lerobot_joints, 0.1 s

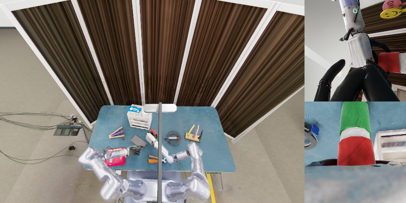R joints 66 -104 13 -87 130 -58 66, 450 28 134, 66 -21 -72, 31 95 0, 61, tips -17 89 125, -32 135 145, -31 74 86, -43 74 67, -58 71 57. L joints -42 -78 4 -77 127 46 203, 311 116 153, 35 -80 49, 45 -32 -83, 35, tips 21 94 120, 45 120 143, 34 77 77, 47 83 63, 62 81 51. Camera -63 18 1289, 62 2 -79, 3 -100 0
{"right_j1.pos": 65.6, "right_j2.pos": -104.1, "right_j3.pos": 13.3, "right_j4.pos": -87.3, "right_j5.pos": 130.3, "right_j6.pos": -58.1, "right_j7.pos": 65.8, "right_grip.pos": 64, "right_thumb_x.pos": -17.4, "right_thumb_y.pos": 89.2, "right_thumb_z.pos": 125.1, "right_index_x.pos": -32.1, "right_index_y.pos": 135.0, "right_index_z.pos": 144.6, "right_middle_x.pos": -31.1, "right_middle_y.pos": 74.1, "right_middle_z.pos": 86.0, "right_ring_x.pos": -42.6, "right_ring_y.pos": 74.4, "right_ring_z.pos": 67.1, "right_little_x.pos": -58.5, "right_little_y.pos": 71.3, "right_little_z.pos": 57.2, "left_j1.pos": -41.7, "left_j2.pos": -77.6, "left_j3.pos": 4.4, "left_j4.pos": -77.5, "left_j5.pos": 126.9, "left_j6.pos": 46.1, "left_j7.pos": 202.9, "left_grip.pos": 37, "left_thumb_x.pos": 20.8, "left_thumb_y.pos": 94.0, "left_thumb_z.pos": 119.9, "left_index_x.pos": 44.5, "left_index_y.pos": 119.8, "left_index_z.pos": 142.8, "left_middle_x.pos": 33.7, "left_middle_y.pos": 76.9, "left_middle_z.pos": 77.0, "left_ring_x.pos": 46.7, "left_ring_y.pos": 83.4, "left_ring_z.pos": 62.7, "left_little_x.pos": 61.5, "left_little_y.pos": 80.9, "left_little_z.pos": 51.3}

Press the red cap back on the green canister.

{"right_j1.pos": 64.7, "right_j2.pos": -102.1, "right_j3.pos": 11.4, "right_j4.pos": -85.7, "right_j5.pos": 124.2, "right_j6.pos": -55.0, "right_j7.pos": 70.6, "right_grip.pos": 16, "right_thumb_x.pos": -17.4, "right_thumb_y.pos": 88.6, "right_thumb_z.pos": 125.8, "right_index_x.pos": -32.1, "right_index_y.pos": 134.1, "right_index_z.pos": 144.5, "right_middle_x.pos": -31.1, "right_middle_y.pos": 74.1, "right_middle_z.pos": 86.0, "right_ring_x.pos": -42.6, "right_ring_y.pos": 74.4, "right_ring_z.pos": 67.1, "right_little_x.pos": -58.5, "right_little_y.pos": 71.3, "right_little_z.pos": 57.2, "left_j1.pos": -41.7, "left_j2.pos": -77.6, "left_j3.pos": 4.4, "left_j4.pos": -77.5, "left_j5.pos": 126.9, "left_j6.pos": 46.1, "left_j7.pos": 202.9, "left_grip.pos": 40, "left_thumb_x.pos": 20.8, "left_thumb_y.pos": 94.1, "left_thumb_z.pos": 119.7, "left_index_x.pos": 44.5, "left_index_y.pos": 119.0, "left_index_z.pos": 142.5, "left_middle_x.pos": 33.7, "left_middle_y.pos": 76.9, "left_middle_z.pos": 77.0, "left_ring_x.pos": 46.7, "left_ring_y.pos": 83.4, "left_ring_z.pos": 62.6, "left_little_x.pos": 61.5, "left_little_y.pos": 80.9, "left_little_z.pos": 51.3}
